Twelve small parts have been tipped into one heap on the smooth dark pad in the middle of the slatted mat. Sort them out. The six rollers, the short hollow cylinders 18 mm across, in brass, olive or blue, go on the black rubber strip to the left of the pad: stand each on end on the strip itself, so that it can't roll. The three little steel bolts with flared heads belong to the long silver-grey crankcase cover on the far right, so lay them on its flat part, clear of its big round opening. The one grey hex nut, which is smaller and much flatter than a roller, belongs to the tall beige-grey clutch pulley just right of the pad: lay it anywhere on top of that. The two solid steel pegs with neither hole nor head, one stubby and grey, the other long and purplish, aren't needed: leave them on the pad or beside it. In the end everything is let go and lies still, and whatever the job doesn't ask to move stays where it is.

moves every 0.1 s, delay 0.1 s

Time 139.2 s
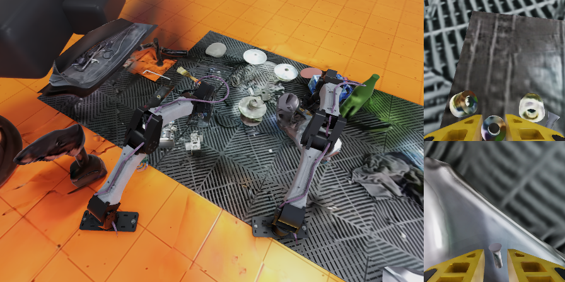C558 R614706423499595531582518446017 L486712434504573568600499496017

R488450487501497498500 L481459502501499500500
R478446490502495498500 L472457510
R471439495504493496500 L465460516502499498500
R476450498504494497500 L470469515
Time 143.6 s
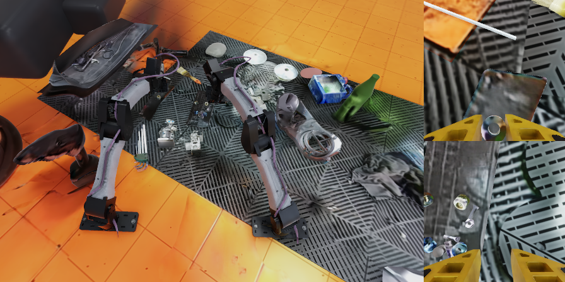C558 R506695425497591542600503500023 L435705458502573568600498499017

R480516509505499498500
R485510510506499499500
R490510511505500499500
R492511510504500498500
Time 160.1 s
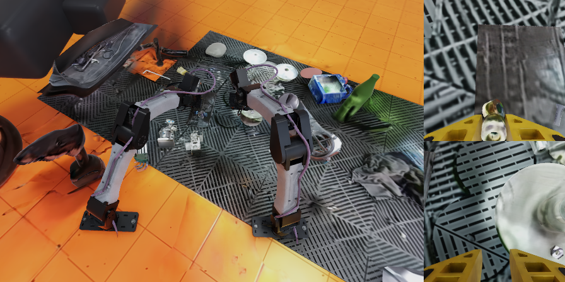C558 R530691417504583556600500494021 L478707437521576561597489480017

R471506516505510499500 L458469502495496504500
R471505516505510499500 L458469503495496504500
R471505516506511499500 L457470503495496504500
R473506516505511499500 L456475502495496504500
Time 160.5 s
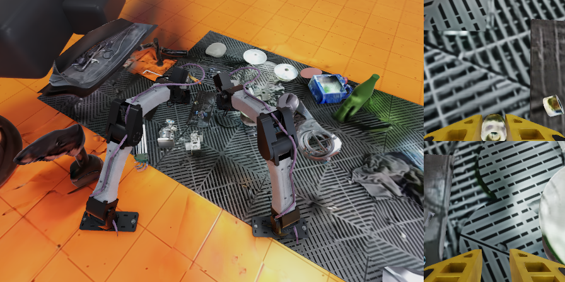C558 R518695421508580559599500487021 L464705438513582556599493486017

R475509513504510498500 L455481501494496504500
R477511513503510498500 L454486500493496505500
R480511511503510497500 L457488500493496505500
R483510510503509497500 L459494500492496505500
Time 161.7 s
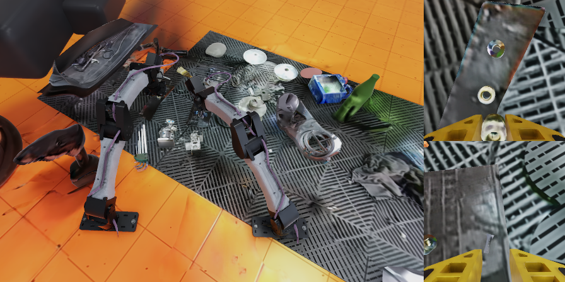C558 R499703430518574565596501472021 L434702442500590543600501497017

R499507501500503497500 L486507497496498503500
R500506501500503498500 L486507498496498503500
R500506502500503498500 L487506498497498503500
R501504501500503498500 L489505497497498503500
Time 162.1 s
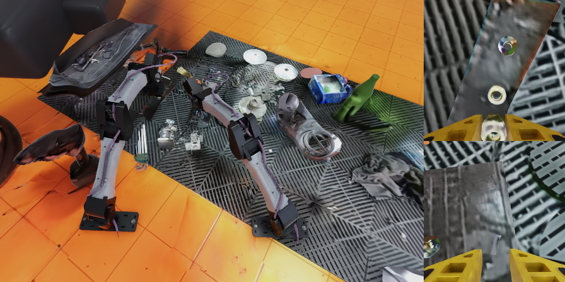C558 R497705431519573565596501471021 L432704442499591541600502498017

R502503500499502497500 L491503496497498503500
R503502498499502497500 L493503496498498503500
R503501499499501497500 L494502496498499503500
R504501498 L494502496498499503500
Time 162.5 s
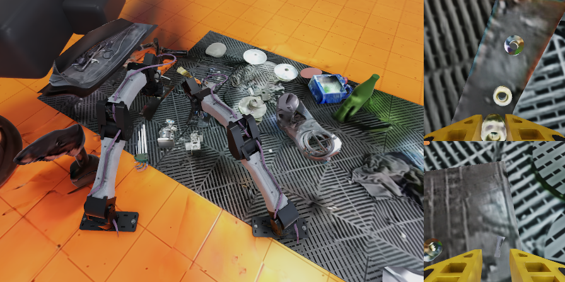C558 R497706432520573565595501470021 L431704442498591540600503499017

R504501498 L494502496498499502500
R503501499 L495502497
L496501498
L497501498
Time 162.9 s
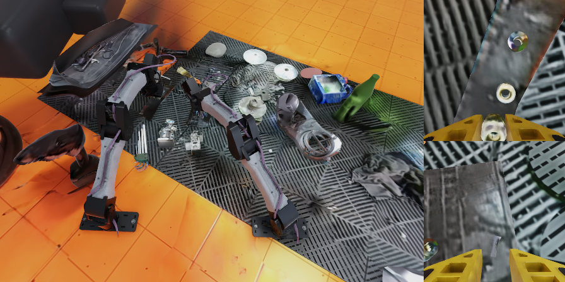C558 R497706431522573565595499469021 L430704441497592539600504499017

L499501499
hold
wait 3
R502506503501502502500 L498506497
R505513507502504504500 L496511494
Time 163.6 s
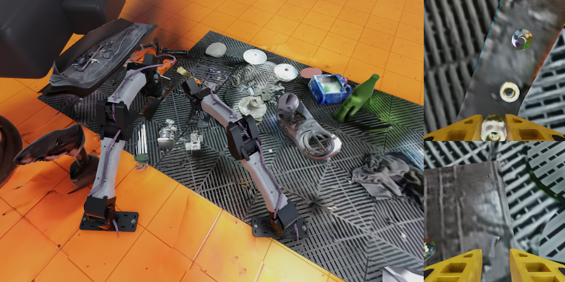C558 R498706431522573564595498469021 L429705441496592538600505499017

R505517508503505506500 L496511495
R505520509503506507500 L499493504506500499500
R504519507502504506500 L499493505505500499500
R504515508501503505500 L499495505504500499500
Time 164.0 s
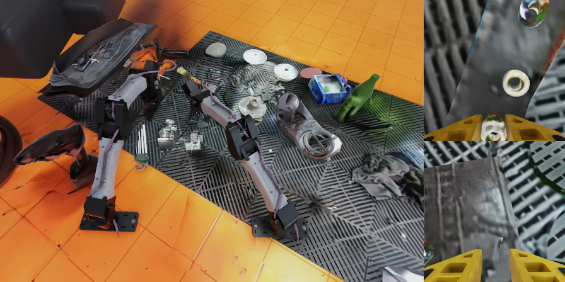C558 R497709432522572565594502466021 L428712438495593535600506499017

R505511507501502504500 L499496505504500499500
R505509506500502503500 L499496505504500499500
R505508506501501503500 L499496505504500499500
R504508505501501503500 L499496504503500499500
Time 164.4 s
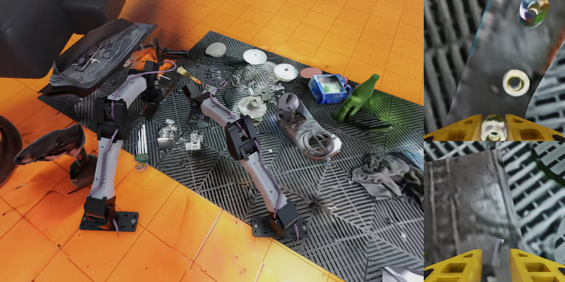C558 R497712433522573565594503465021 L428712438495593536600505499017

R504509505501501503500 L499496505503500499514
R505511504 L499496504503500499508
R505509504 L500495504
R505507503 L501492504
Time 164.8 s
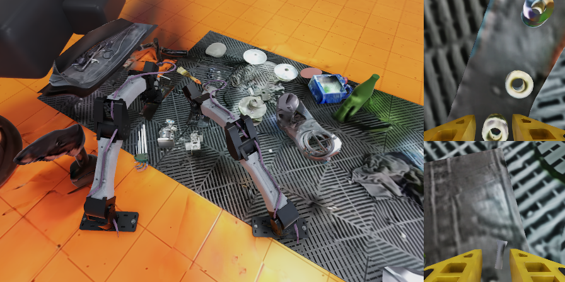C558 R497713433522572566593504465021 L428712438496593537600505499027

R506507502499501502479 L502482502
R506507502499501502479 L504471500
R505507502499501502494 L508460498502503501500
R505507502499501502495 L510451497503505501500
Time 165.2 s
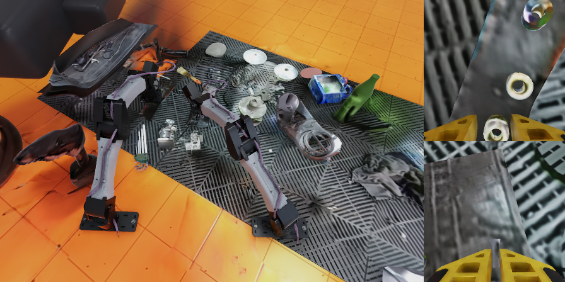C558 R497713434522572566593504465006 L428711438496592538600505500025

R504492500499501502495 L516458494503509502500
R502477497499500502495 L519467491502511503500
R500468495 L523474490502512503500
R503454492499502502495 L528480490502514503510
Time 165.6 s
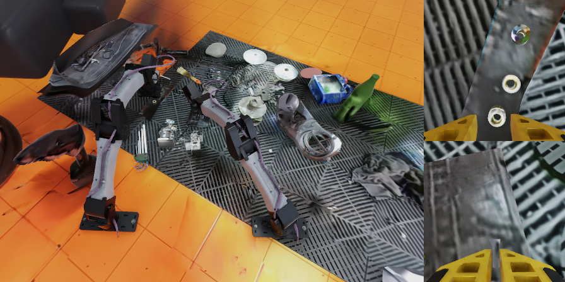C558 R497713433522572565593504464006 L429702439496591541600507494025

R505441491501504502495 L530483490503515503510
R504442492502504502495 L526485492503513503506
R513443490502506502495 L525485495504513502500
R522442488502508501495 L525484498505512501500
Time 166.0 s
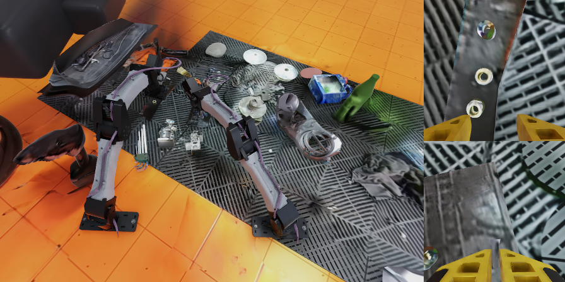C558 R498705432523574563592504462006 L435701437498591541598510482035

R530439486502510500495 L526484497505513501500
R526442491504508501495 L523484498505510501500
R532439494506509501495 L525484498505511500500
R536440495506510501495 L527484497505512500500
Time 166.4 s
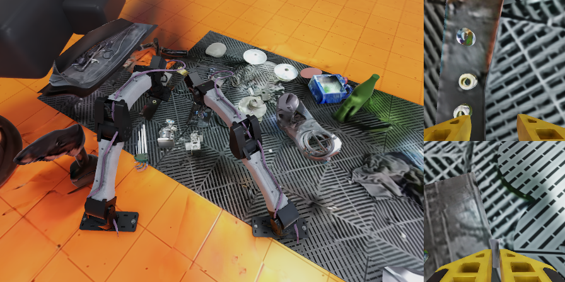C558 R504697429527575560589503455006 L440701437500590543595513472035

R540444493505511500495 L527484497505512501500
R545451491504511499495 L530484496505513501500
R547453489504511499495 L531485496506514501500
R548454487504511500495 L530486496505514500500
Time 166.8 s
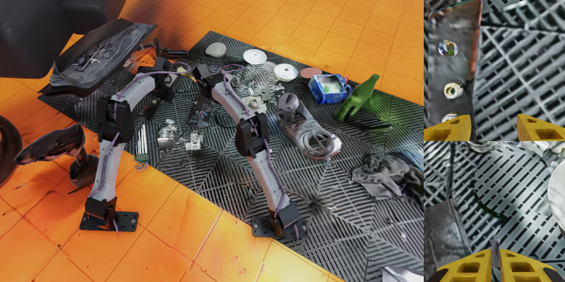C558 R515689429533575557585503447006 L445701437502589545592516463035

R548456487505511500495 L529485496505514500500
R548461486505510500495 L530484498506514500500
R548465486505510500495 L531486497506514500500
R532467492507507500495 L526486496505511499500
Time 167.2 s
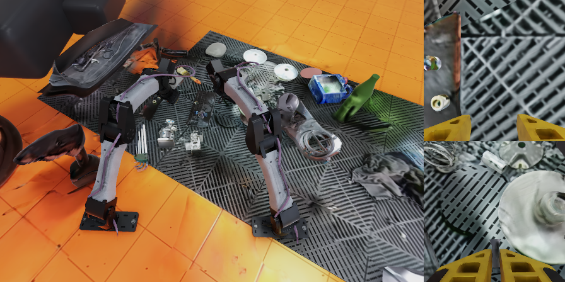C558 R530684425539576552579501438006 L450701436505588547586520454035

R532468494508507500495 L526485496504511499493
R534470492508508500495 L527485497505512499493
R543471489507509500495 L529485497505514499500
R534470493507508500495 L527485497504511498500
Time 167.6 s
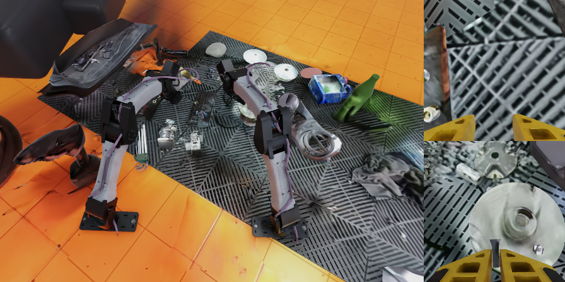C558 R540683423543576549574501433006 L454702436506587549581524447029

R537470494508508500495 L528486495504512498500
R537474492507508500495 L529488495504512499500
R542477488506509499495 L531489495504514499500
R532475492507507499495 L527489495503511498500
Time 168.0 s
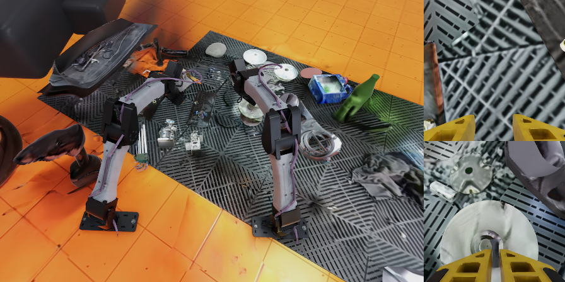C558 R552683421547576545568501427006 L459701436509586550576526440029

R534477492507507499495 L528491495503512498500
R535480492507507499495 L528492496503512499500
R541483489507508499495 L530494496504514499500
R532481493507506499495 L527494496503511499500
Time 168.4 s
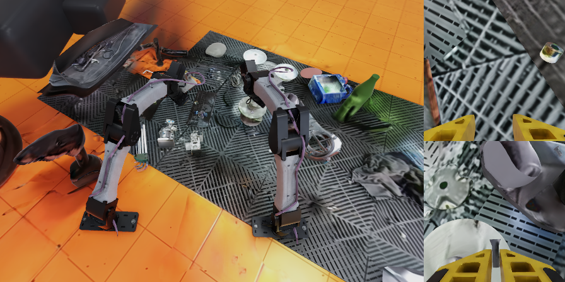C558 R563684419551576541562501422006 L463701436513585551570529434029

R533483493507507499495 L529496496503512499500
R531486494507506499495 L529500495502512499500
R537492491506508499495 L531501495502514500500
R528488493506506499495 L528502496502511499500
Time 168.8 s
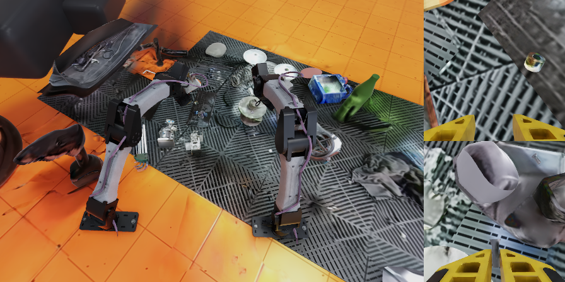C558 R574687417554575537555502417006 L468700436515584552563532429029

R526491495507506498495 L529504497502512499500
R521494497507505498495 L528506498502512499500
R520498496506505498495 L528508498501512499500
R518496498506505498495 L528509498501511499500
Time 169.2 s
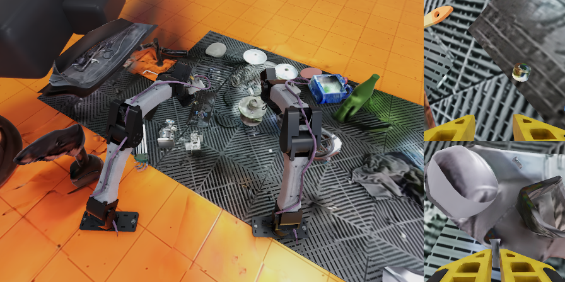C558 R582693414556575534550501413006 L472699436519583553556535425029

R517492499507505498495 L526508497500509499500
R513494499506504498495 L525508497500509499500
R508496499505504498495 L524508498500509499500
R506496500504504498495 L523510498500509499500
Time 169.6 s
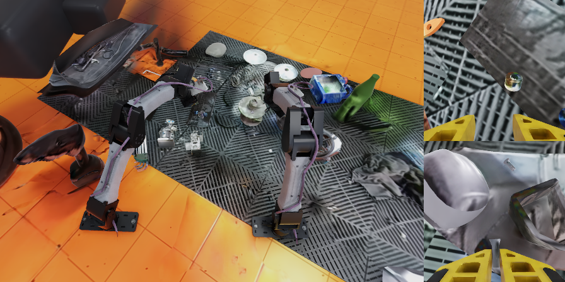C558 R586696414557575533547503412006 L475700436520582553551537422029

R506496500504504498495 L522511498500509499500
R506499499503504498495 L521511497500509498500
R507502498502503497495 L522510498500508498500
R507505497501503497495 L522509498500508498500
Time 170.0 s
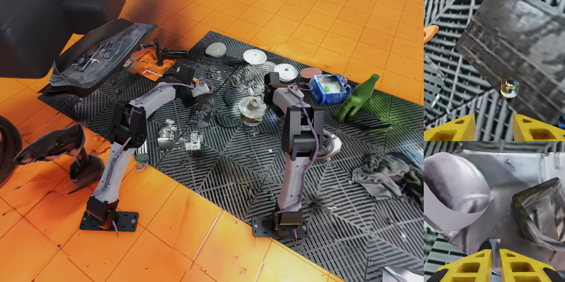C558 R586696415558574534545506411006 L476701437522582552546539420029

R507505497500503497495 L521510497499507498500
R507502498500503498495 L520509496499506498500
R506499498501502498495 L519507496499505498500
R505496498501502498495 L518505496499505497500
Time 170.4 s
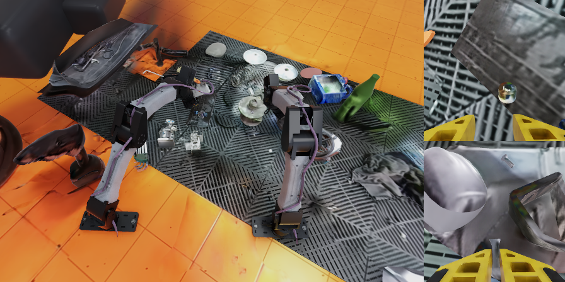C558 R587698414558574533544506410006 L477703437523582552543539419029

R505495498501502498495 L517505497499504497500
R504495498501502498495 L517505497499504497500
R504495498 L515505497499503498500
R503496498 L510504497499502498500
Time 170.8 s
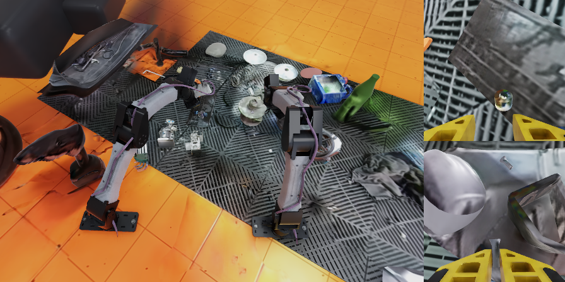C558 R587698414559574533543506410006 L480703437525582552542539418029

R502496498 L504502498
R501497499
R500497499 L497500501
R500497500 L497500501
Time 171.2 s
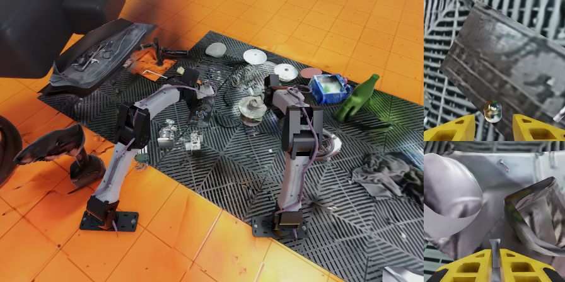C558 R588698414560573532542505409006 L483704436527582551541538417029

R500497500 L497500500
R500496501 L498500500
R500496501 L498500500
R500496501
R500496501
R500496501
R500496501
R500497501
R499496501
R499497501
R499497501
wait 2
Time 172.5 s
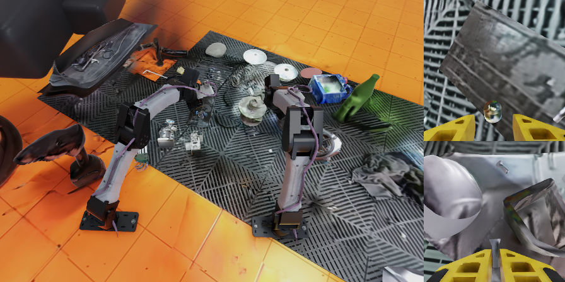C558 R588698414561573532542506409006 L483704436527582551541537417029

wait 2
R498508500 L497506504498500500500
R496514500 L495510507497500499500
R496518500500499500495 L494513509496499499500
R496522498 L494516509495499499500
R497523498 L495517507495500499500
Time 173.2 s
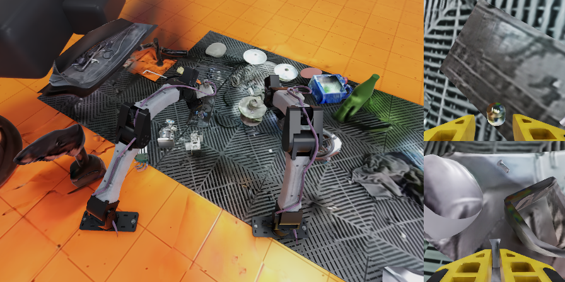C558 R588699414561572533542506409006 L482705438528582550542536417029

R497522499 L497515504495500498500
R498521500 L498512502495501498500
R498523499 L499510503496501498500
R498525498 L499510504
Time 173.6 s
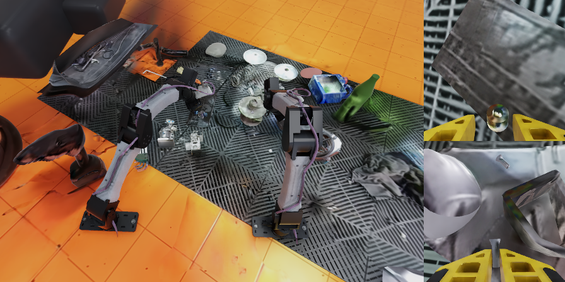C558 R588701414560572534542508409006 L481709439528583547543533416029

R498525498497499500495 L499510503
R498524498497499500495 L499510501
R498524498496499500495 L499509501
R498524497496499500495 L499506502
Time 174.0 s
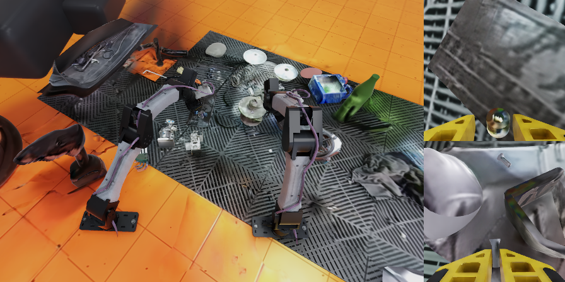C558 R588702414560571535542509410006 L481710440529584546543532415029

R498523496496499500495 L499506502
R497524496495499500495 L499506502
R497523496495500500495 L499506501
R498522497495500500495 L498505501
